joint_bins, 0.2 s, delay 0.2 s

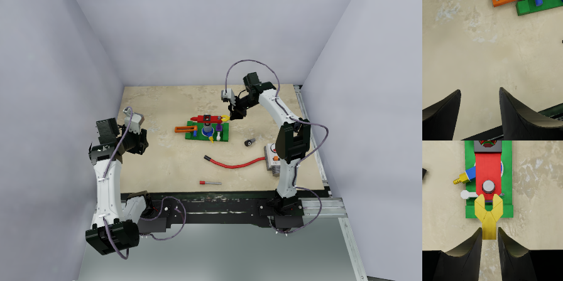R joints 17 118 108 -60 -41 -61, 412 -91 162, 6 71 -70, 100 -8 0, 17. L joints 14 53 57 -53 24 24, 239 305 217, 68 -25 -69, -34 -94 0, 47. Camera -163 8 966, 48 0 -88, -1 -100 -1

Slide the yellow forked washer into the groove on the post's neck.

128 128 127 129 128 128 10 128 128 128 128 128 128 136
